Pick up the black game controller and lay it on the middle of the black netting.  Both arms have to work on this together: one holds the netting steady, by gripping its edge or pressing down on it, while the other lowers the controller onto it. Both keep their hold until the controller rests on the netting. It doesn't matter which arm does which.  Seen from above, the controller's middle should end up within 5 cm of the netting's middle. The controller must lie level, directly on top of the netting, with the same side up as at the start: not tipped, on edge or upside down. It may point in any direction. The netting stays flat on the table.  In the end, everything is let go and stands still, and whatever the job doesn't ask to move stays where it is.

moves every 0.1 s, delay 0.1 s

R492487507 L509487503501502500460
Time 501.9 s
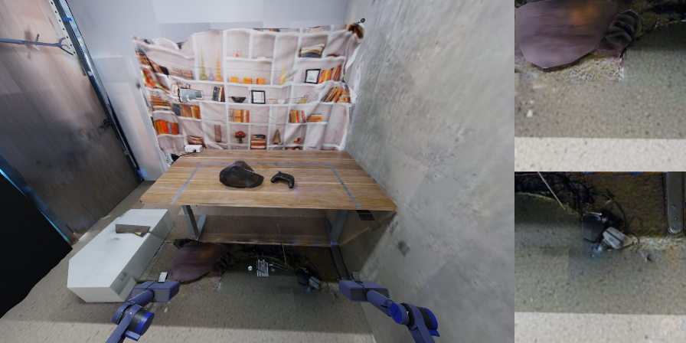C533 R605715346498576565600503499082e609655211 L396716347501576565600500499082e389654212 E500532

R483474513500497499500 L515474506501504500460
R476461519500496499500 L523463509502506500460
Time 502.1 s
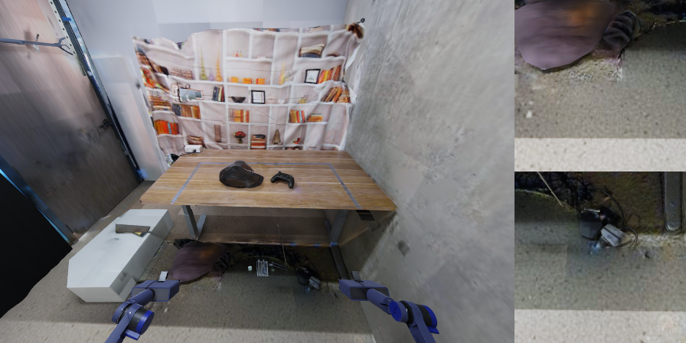C533 R604712347499577564600502499082e608655213 L398713347502576565600500497061e390654213 E500532

R472453523500496499500 L527455511503507500460
R470451525500496499500 L529452512503508500461
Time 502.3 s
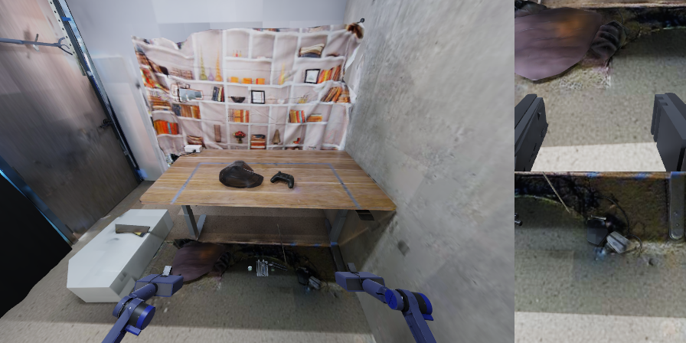C533 R599703352498577564600502502082e606656218 L405704350506574567600499492032e390654214 E500532

R470452525500496499500 L529452512503508500477
R470450526500496499500 L530451512503507500494
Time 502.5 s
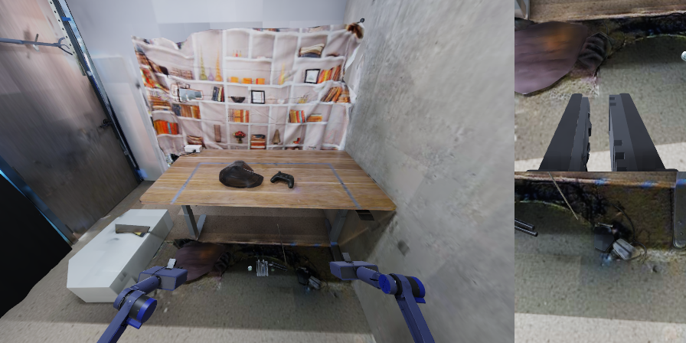C533 R592693357496578563600501504082e602655226 L412693352511573568599498486004e390654218 E500532

R470450525500496500500 L530452512503507500500
R470451524500496500500 L530453512503508500500
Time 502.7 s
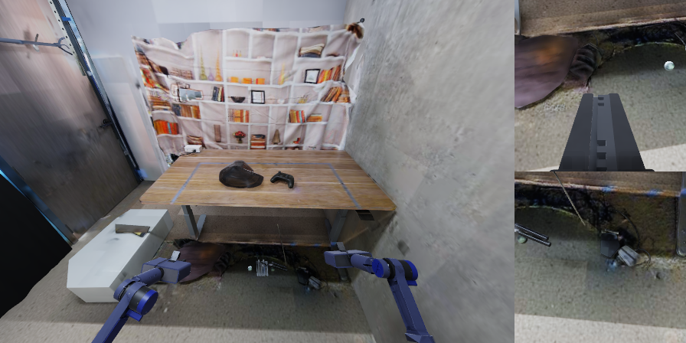C533 R586683362495578562600501507082e599654235 L419683355515571568598498481000e390654222 E500532

R471450525501496499500 L530453512503508500500
R476453522499486497500 L532454513503508500500
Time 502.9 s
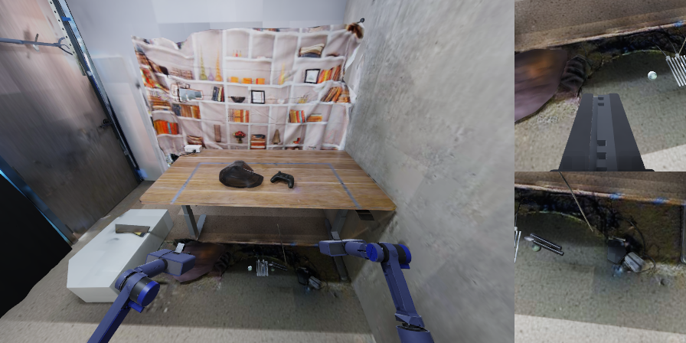C533 R580672368493578562600501509082e596652245 L426673357520570569597498474000e391654228 E500532

R481457517496477496500 L534455514504509499500
R486462513495474496500 L536457515504510499500
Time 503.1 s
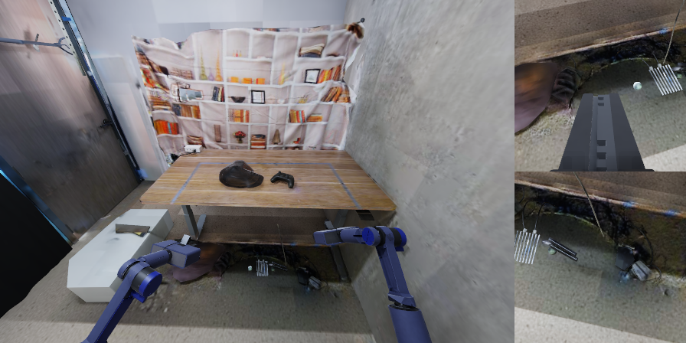C533 R573662372486580559597500522082e596649255 L434663360525568569595497468000e393653235 E500532

R489466511495472495500 L537460515504509500500
R492470510494471495500 L540463517504509500500
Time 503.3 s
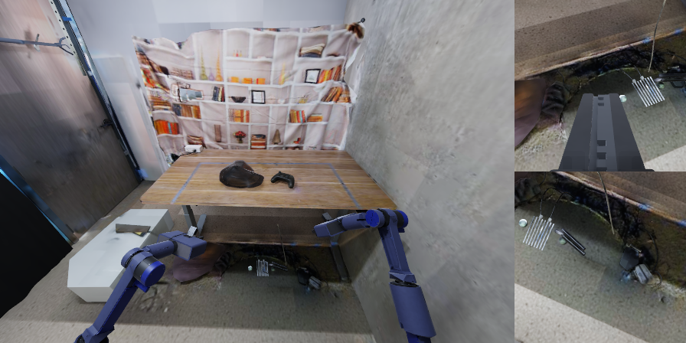C533 R571655374478583551591499542082e601643266 L442654363531565569592497461000e395652243 E500532

R493471509494471495500 L543465518504510500500
R493471508495471495500 L544468517504510499500
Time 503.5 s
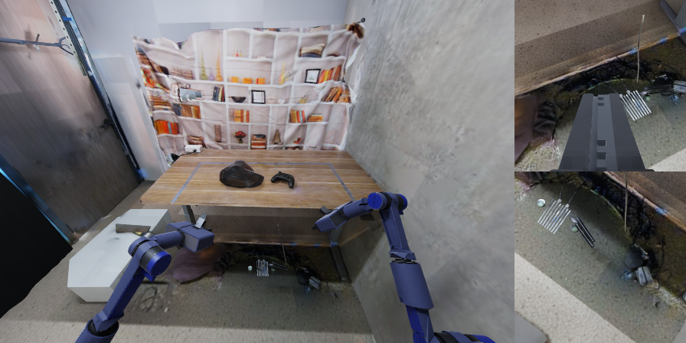C533 R569649376470586541579498561082e605636277 L452645366537563568589498454000e398650250 E500532

R494471508495472495500 L544470518504510499500
R496477506496478496500 L536478515503508500500
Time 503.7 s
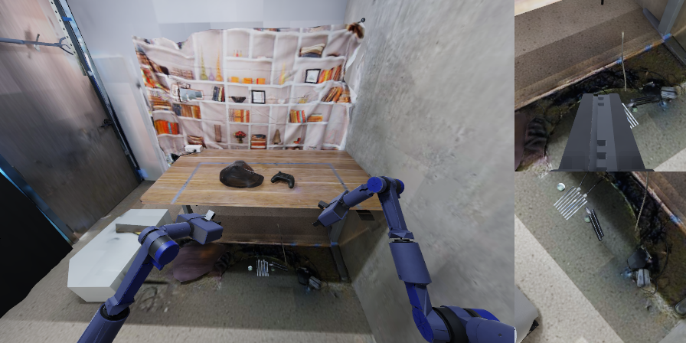C533 R567643377466589530564499577082e608628286 L462639370543561566584498446000e401647258 E500532

R497482505497483497500 L527485511503506500500
R498492503498491499500 L512493506502503500500
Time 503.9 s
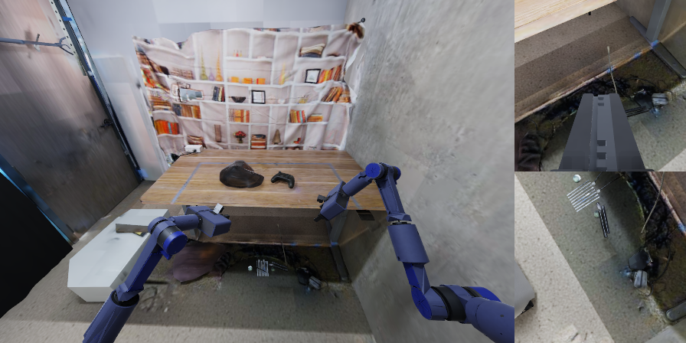C533 R566637379464591522551499586082e609621293 L470634372548559565581499441000e404645263 E500532

R500497502 L500500502
L497501501
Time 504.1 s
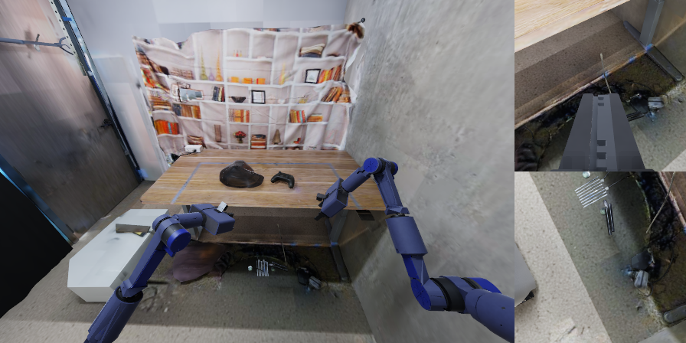C533 R566636379463591519547500588082e609618295 L473633373550558565580499440000e405644264 E500532

L497502501
L497502501
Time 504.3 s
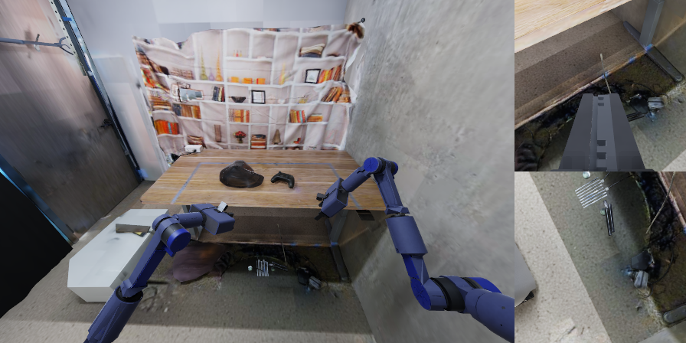C533 R566636379463591519547501588082e609618295 L473633373550558565580499440000e405644265 E500532

L498501501
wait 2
B505501501
B510502501
B515503500
B518504500
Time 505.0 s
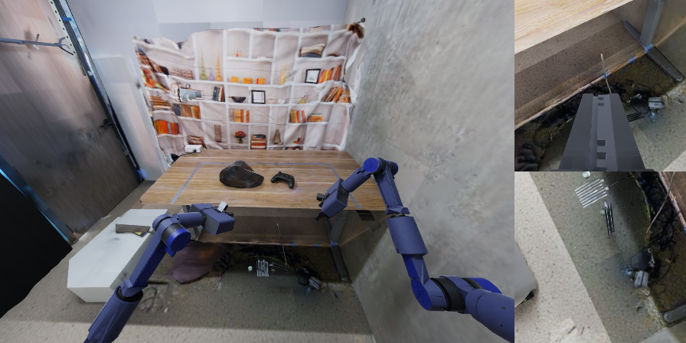C533 R566636379463591519547501588082e609618295 L473633373550558565580499440000e405644265 E500532

B518504500
B518504500
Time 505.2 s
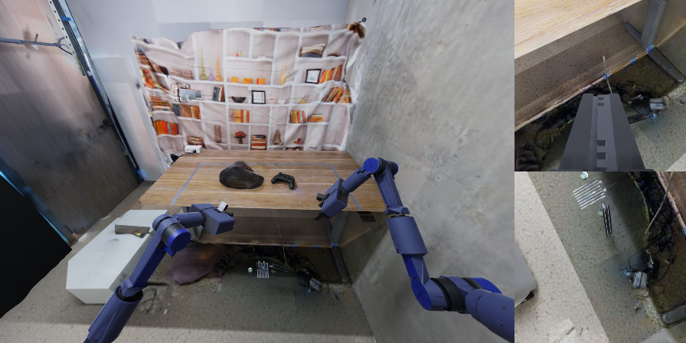C533 R566636379463591519547501588082e609618295 L473633373550558565580499440000e405644265 E500532

B518504500
B518505500
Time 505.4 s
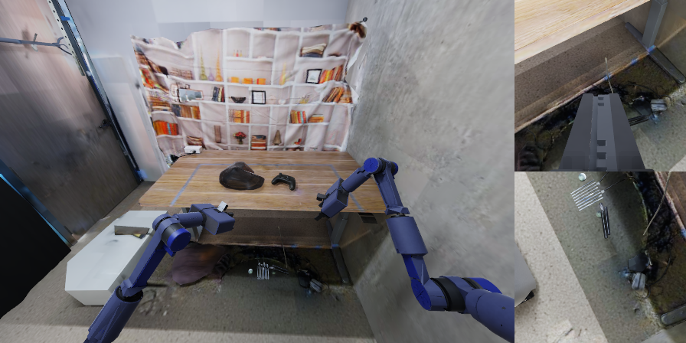C533 R566636379463591519547501588082e609618295 L473633373550558565580499440000e405644265 E500532

B518505500
B518505500
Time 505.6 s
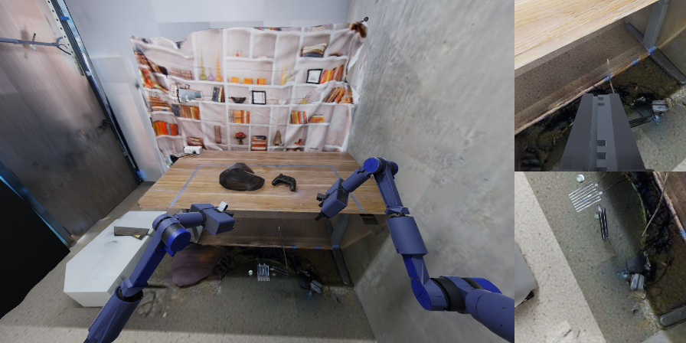C533 R566636379463591519547501588082e609618295 L473633373550558565580499440000e405644265 E500532

B518505500
B519505500
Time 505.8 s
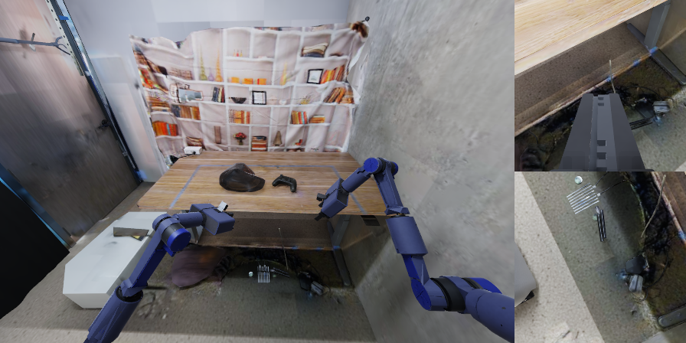C533 R566636379463591519547501588082e609618295 L473633373550558565580499440000e405644265 E500532

B519505500
B519505500
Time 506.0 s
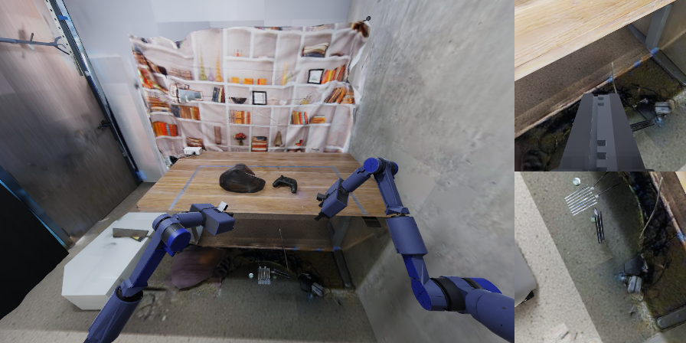C533 R566636379463591519547501588082e609618295 L473633373550558565580499440000e405644265 E500532

B518505500
B518505500
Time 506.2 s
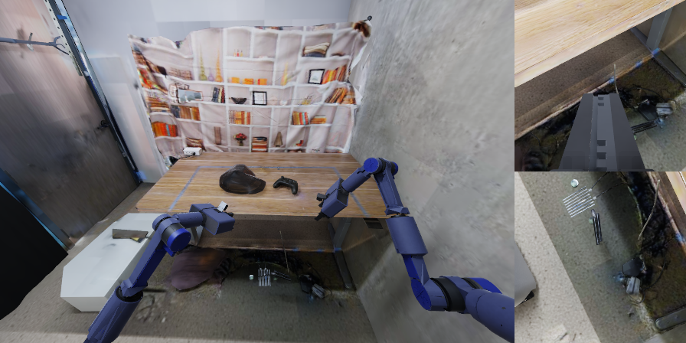C533 R566636379463591519547501588082e609618295 L473633373550558565580499440000e405644265 E500532

B518504500
B518504500
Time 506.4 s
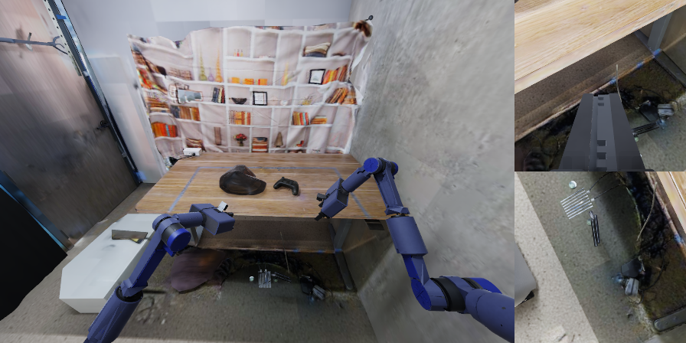C533 R566636379463591519547501588082e609618295 L473633373550558565580499440000e405644265 E500532

B518504500
B518505500
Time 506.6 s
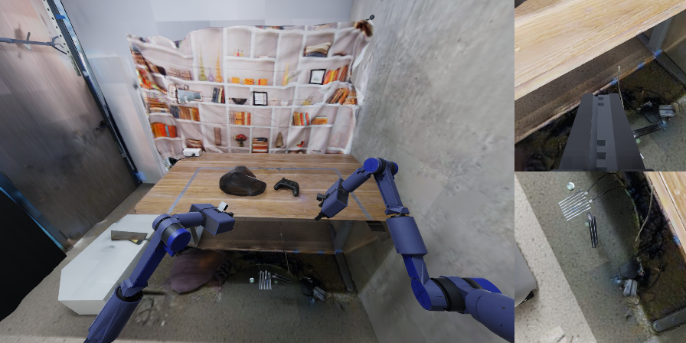C533 R566636379463591519547501588082e609618295 L473633373550558565580499440000e405644265 E500532

B518505500
B518505500
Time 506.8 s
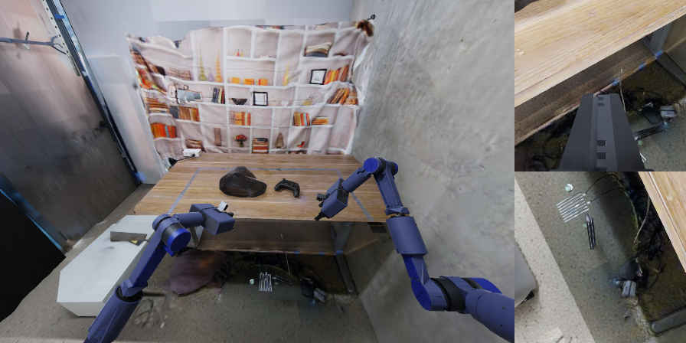C533 R566636379463591519547501588082e609618295 L473633373550558565580499440000e405644265 E500532

B519505500
B519505500
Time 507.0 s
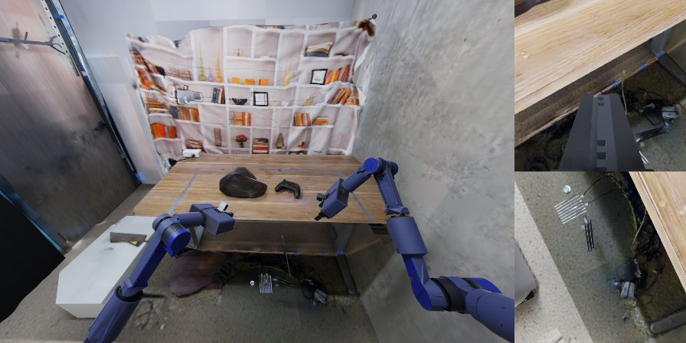C533 R566636379463591519547501588082e609618295 L473633373550558565580499440000e405644265 E500532

B519505500
B518505500
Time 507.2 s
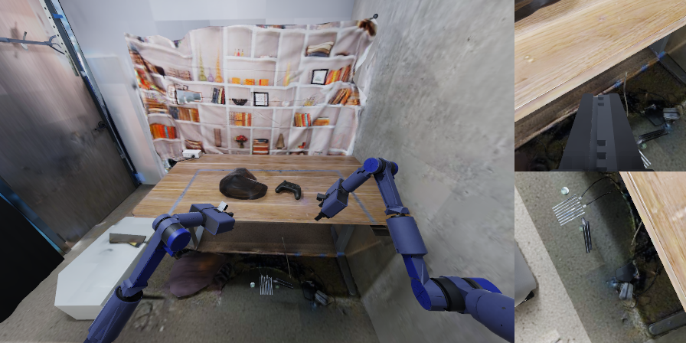C533 R566636379463591519547501588082e609618295 L473633373550558565580499440000e405644265 E500532

B518505500
B518505500
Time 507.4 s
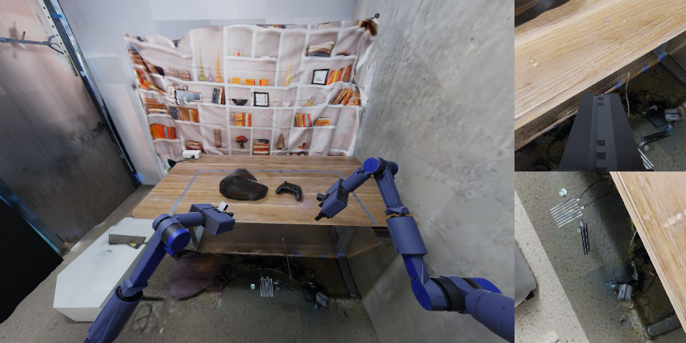C533 R566636379463591519547501588082e609618295 L473633373550558565580499440000e405644265 E500532

B518504500
B518504500
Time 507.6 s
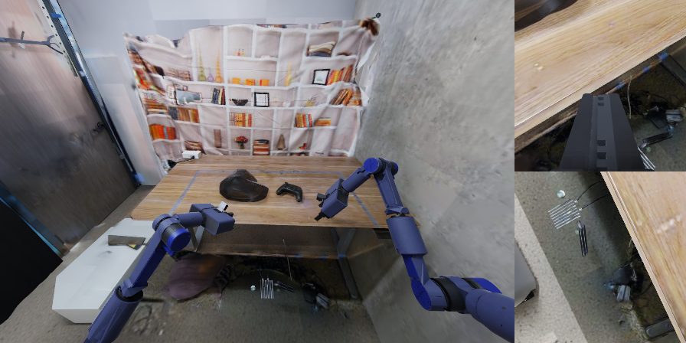C533 R566636379463591519547501588082e609618295 L473633373550558565580499440000e405644265 E500532

B518504500
B518505500
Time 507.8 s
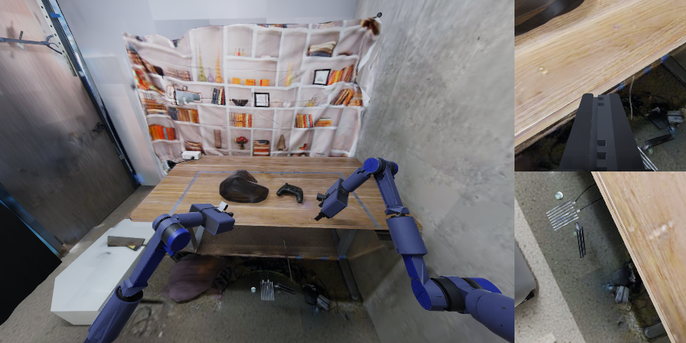C533 R566636379463591519547501588082e609618295 L473633373550558565580499440000e405644265 E500532

B518505500
B518505500
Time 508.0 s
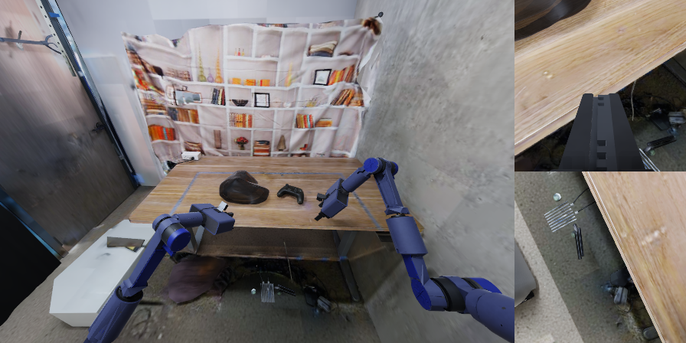C533 R566636379463591519547501588082e609618295 L473633373550558565580499440000e405644265 E500532

B519505500
B519505500
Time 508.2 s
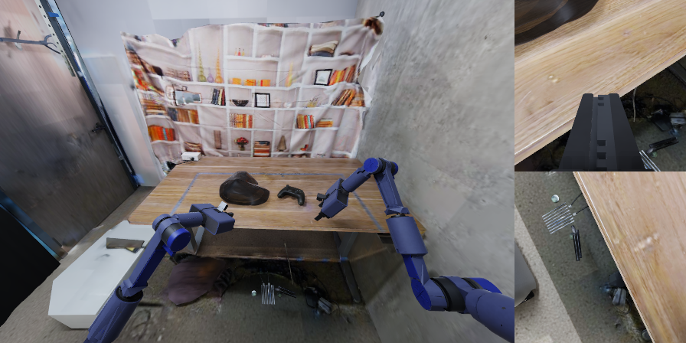C533 R566636379463591519547501588082e609618295 L473633373550558565580499440000e405644265 E500532

B519505500
B518505500
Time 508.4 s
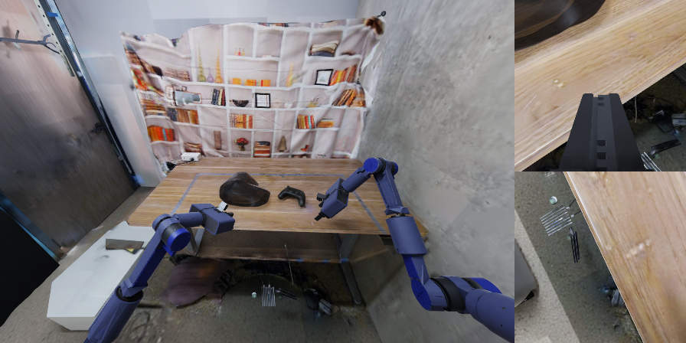C533 R566636379463591519547501588082e609618295 L473633373550558565580499440000e405644265 E500532

B518505500
B518505500
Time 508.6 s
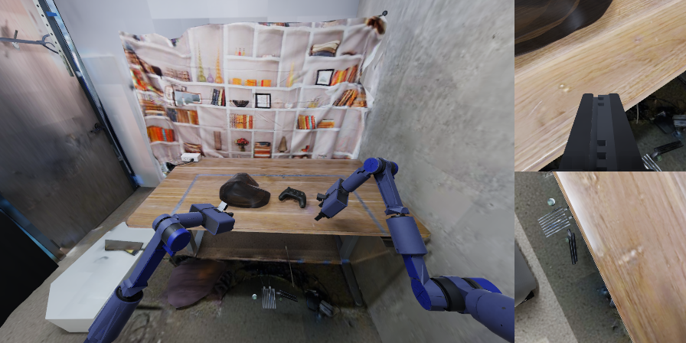C533 R566636379463591519547501588082e609618295 L473633373550558565580499440000e405644265 E500532

B518505500
B518504500
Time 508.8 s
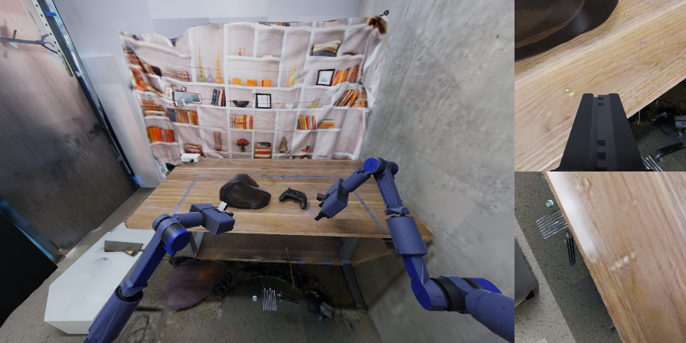C533 R566636379463591519547501588082e609618295 L473633373550558565580499440000e405644265 E500532

B518504500
B518504500
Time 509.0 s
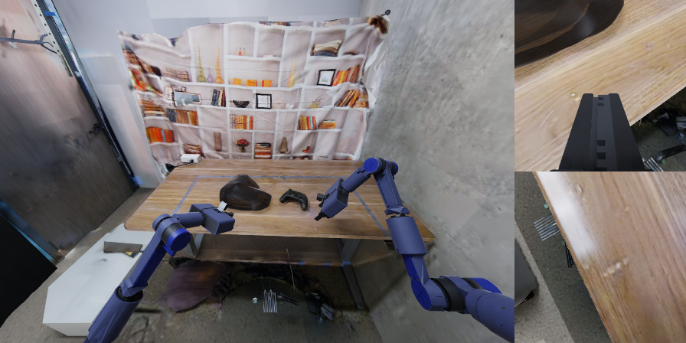C533 R566636379463591519547501588082e609618295 L473633373550558565580499440000e405644265 E500532

B518505500
B519505500
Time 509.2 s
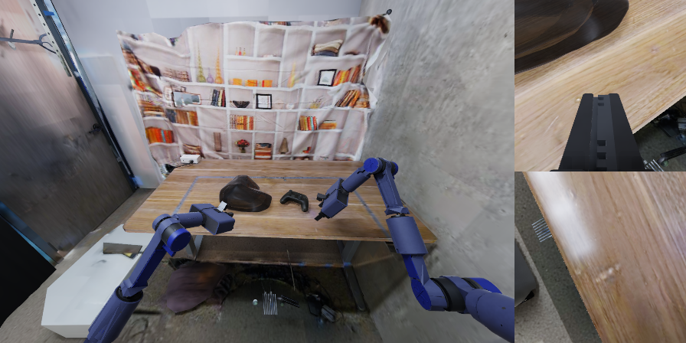C533 R566636379463591519547501588082e609618295 L473633373550558565580499440000e405644265 E500532

B519505500
B519505500
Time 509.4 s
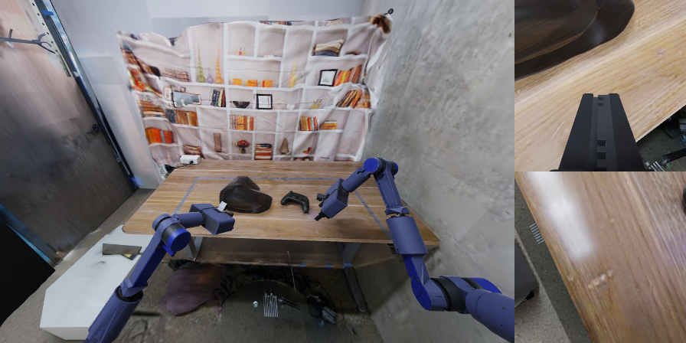C533 R566636379463591519547501588082e609618295 L473633373550558565580499440000e405644265 E500532

B518505500
B518505500
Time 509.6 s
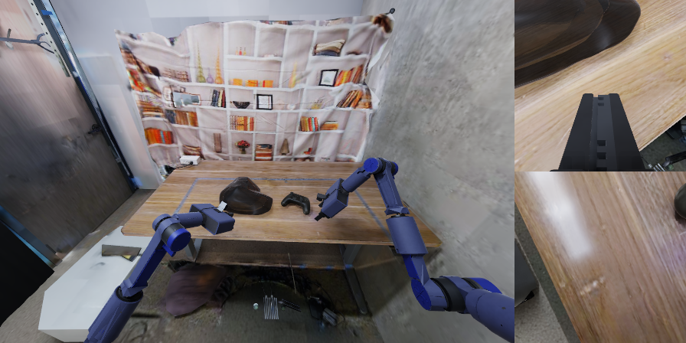C533 R566636379463591519547501588082e609618295 L473633373550558565580499440000e405644265 E500532

B518505500
B518505500
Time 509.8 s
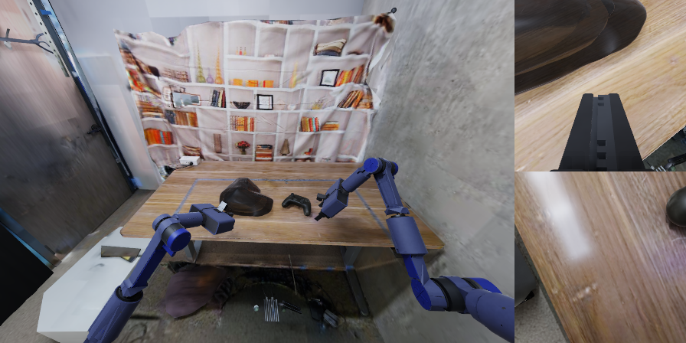C533 R566636379463591519547501588082e609618295 L473633373550558565580499440000e405644265 E500532

B518505500
B518505500
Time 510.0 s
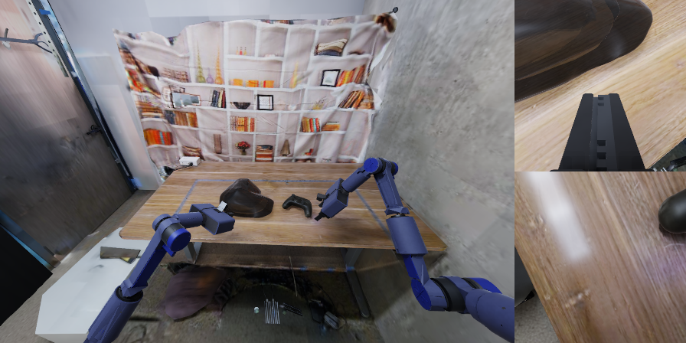C533 R566636379463591519547501588082e609618295 L473633373550558565580499440000e405644265 E500532

B518504500
B518504500
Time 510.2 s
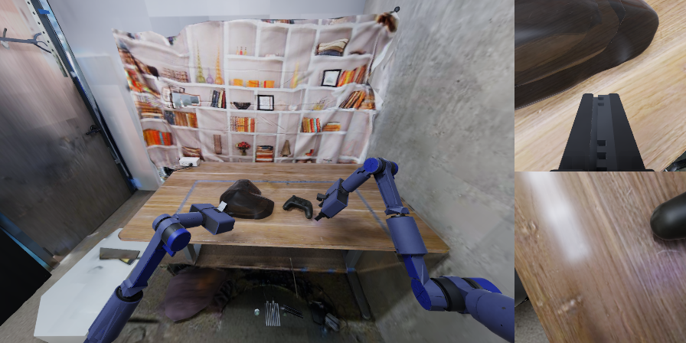C533 R566636379463591519547501588082e609618295 L473633373550558565580499440000e405644265 E500532

B518504500
B519505500
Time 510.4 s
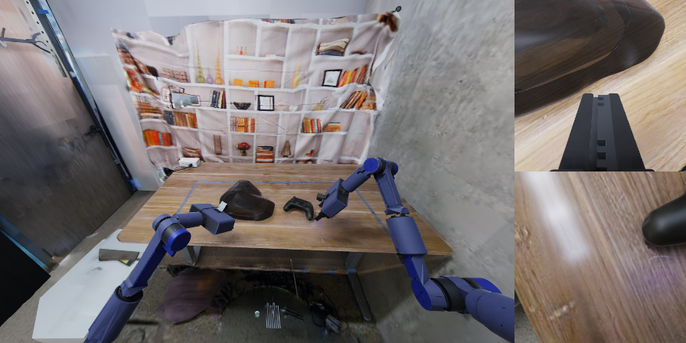C533 R566636379463591519547501588082e609618295 L473633373550558565580499440000e405644265 E500532

B519505500
B519505500
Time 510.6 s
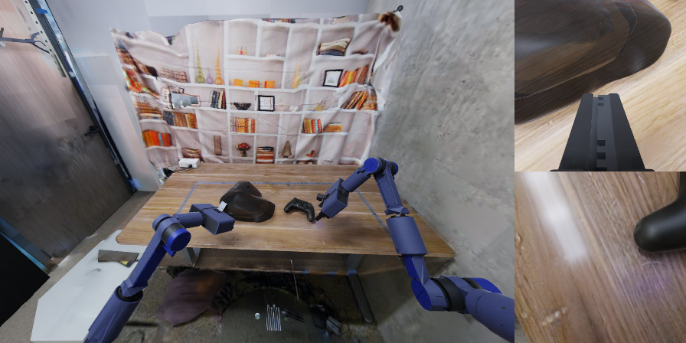C533 R566636379463591519547501588082e609618295 L473633373550558565580499440000e405644265 E500532

B518505500
B518505500
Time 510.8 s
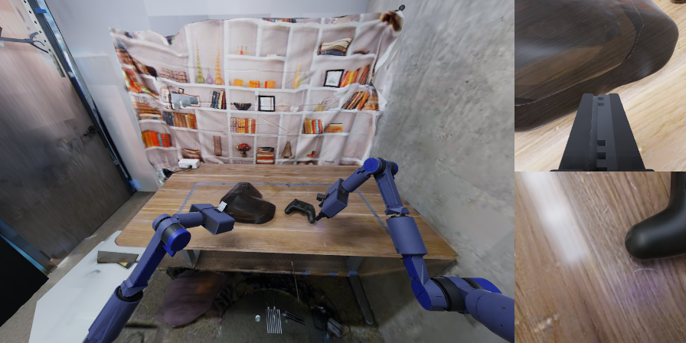C533 R566636379463591519547501588082e609618295 L473633373550558565580499440000e405644265 E500532

B518505500
B518505500
